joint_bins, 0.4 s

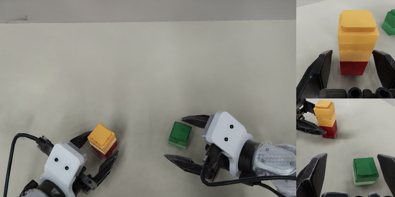R joints -16 -36 11 -16 20 26 51, 272 -50 66, 33 84 -43, 93 -37 -1, 63. L joints 11 23 -8 -32 -11 26 -19, 262 80 36, 79 -52 -33, -55 -83 1, 52. Camera 84 -8 685, 38 2 -92, 6 -100 0

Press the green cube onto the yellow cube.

121 127 122 163 130 97 152 202 126 130 131 115 124 142 130 164
